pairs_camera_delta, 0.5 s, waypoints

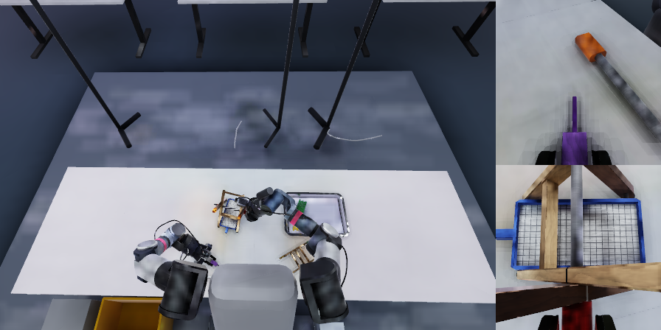R -1 249 1355, -48 35 81, 27 -82 51, 22. L -181 499 1321, 74 63 23, -49 74 -46, 20. Camera 1400, -1 -53 -85

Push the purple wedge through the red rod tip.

R: position x=+0 y=+0 z=+0 grip=-22 | L: position x=-1 y=-17 z=-28 grip=-20
